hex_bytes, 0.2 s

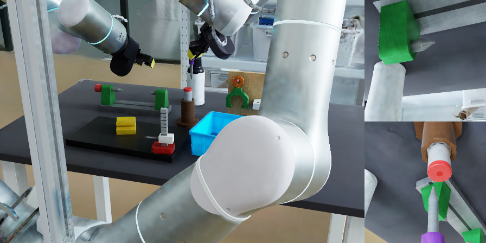R 31 327 1305, -48 70 53, -74 0 -68, 16. L -121 379 1396, 43 58 70, -85 -1 53, 41. Camera 560, 0 39 92, 100 1 0

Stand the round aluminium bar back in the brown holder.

83B8278647F180B7FCFFF80180E8097FD7FF7F4809
